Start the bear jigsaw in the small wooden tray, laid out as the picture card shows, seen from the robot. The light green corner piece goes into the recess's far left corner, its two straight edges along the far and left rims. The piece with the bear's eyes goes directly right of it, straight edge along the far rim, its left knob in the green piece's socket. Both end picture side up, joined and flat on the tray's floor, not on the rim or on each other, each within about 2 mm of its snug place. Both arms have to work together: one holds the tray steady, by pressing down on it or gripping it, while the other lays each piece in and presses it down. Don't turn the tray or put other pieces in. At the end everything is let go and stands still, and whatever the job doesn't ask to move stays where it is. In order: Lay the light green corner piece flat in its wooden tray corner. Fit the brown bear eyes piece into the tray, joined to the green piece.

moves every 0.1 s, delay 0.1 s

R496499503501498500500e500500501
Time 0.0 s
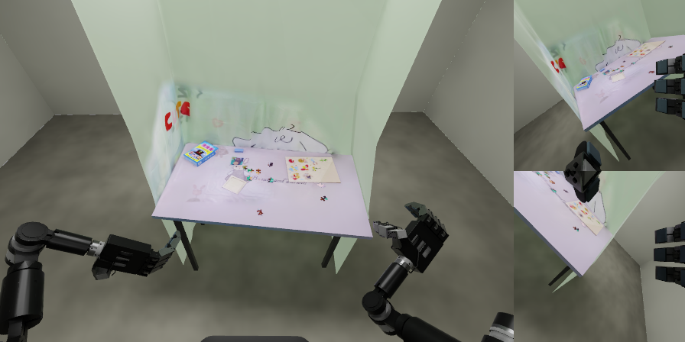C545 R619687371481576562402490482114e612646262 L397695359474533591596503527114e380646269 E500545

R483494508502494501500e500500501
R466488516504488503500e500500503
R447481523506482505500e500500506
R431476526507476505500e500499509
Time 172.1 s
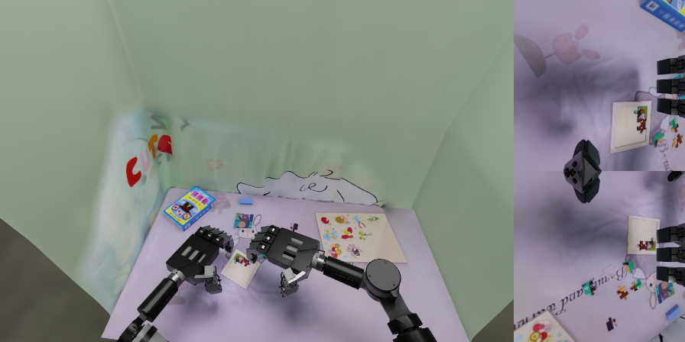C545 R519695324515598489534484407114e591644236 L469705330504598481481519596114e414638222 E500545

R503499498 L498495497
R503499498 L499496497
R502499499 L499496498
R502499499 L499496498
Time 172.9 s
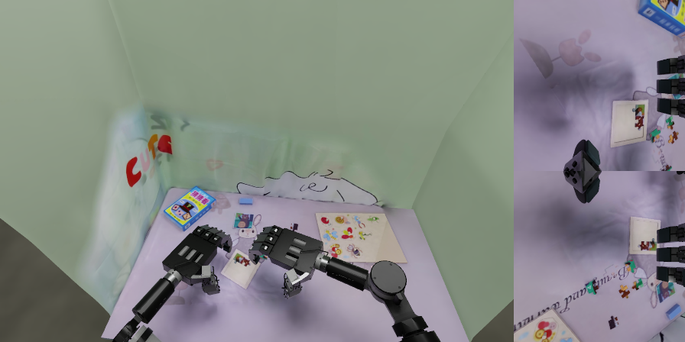C545 R521694323515598489534484407114e592644235 L468701328504598481481519596114e412637219 E500545

R501500499 L499498499
R501500499 L499499499
R501500499 L500499499
R501500500 L500498499
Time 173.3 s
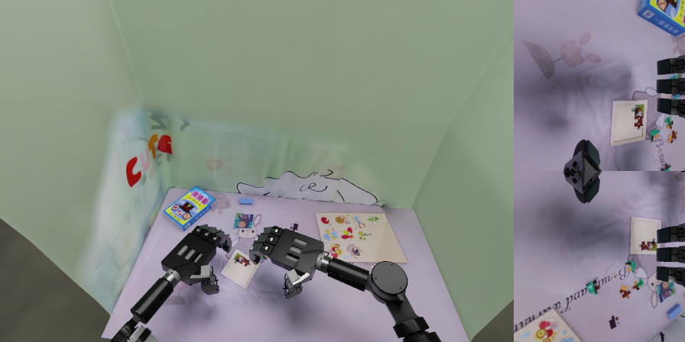C545 R521694323515598489534484407114e592644234 L468700328504598481481519596114e411637219 E500545

R501500500 L500498499
R502500499 L499498499
R501499499 L499498499
R501500499 L499499499
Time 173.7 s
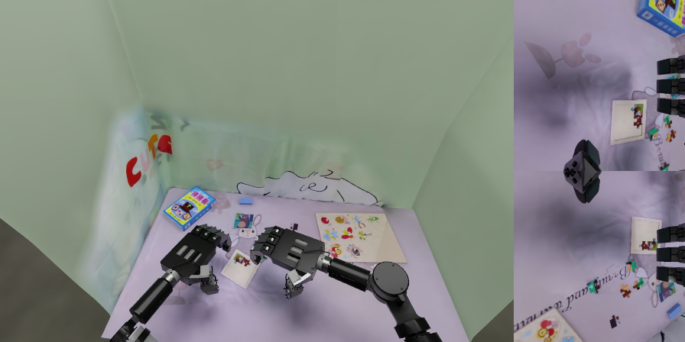C545 R521694323515598489534484407114e592644234 L468699328504598481481519596114e410637218 E500545

R501500500 L499499499
L500498499
R501500499 L500498499
hold
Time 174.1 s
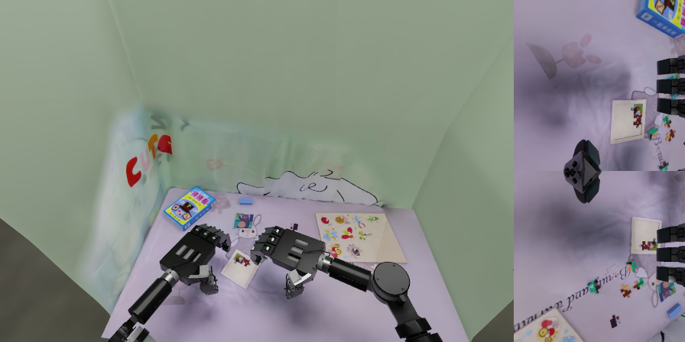C545 R522694322515598489534484407114e593644234 L467698327504598481481519596114e410637218 E500545

hold
hold
hold
hold
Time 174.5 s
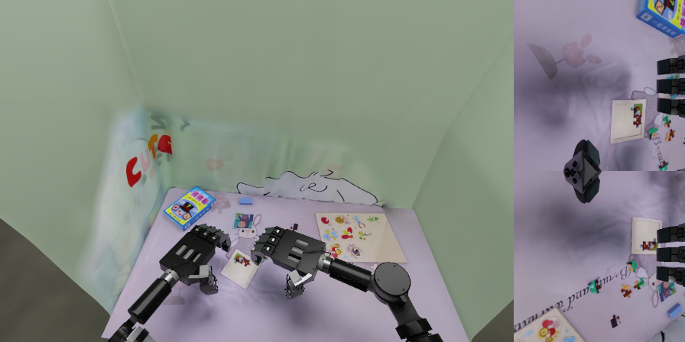C545 R522694322515598489534484407114e593644234 L467698327504598481481519596114e410637217 E500545

hold
hold
hold
hold
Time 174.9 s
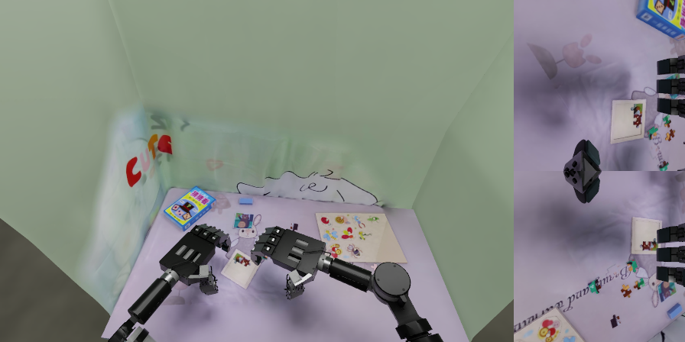C545 R522694322515598489534484407114e593644234 L467698327504598481481519596114e410637217 E500545

hold
hold
hold
hold
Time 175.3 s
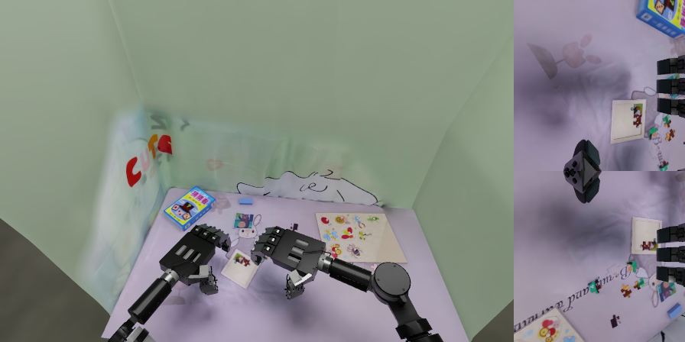C545 R522694322515598489534484407114e593644234 L467698327504598481481519596114e410637217 E500545

done
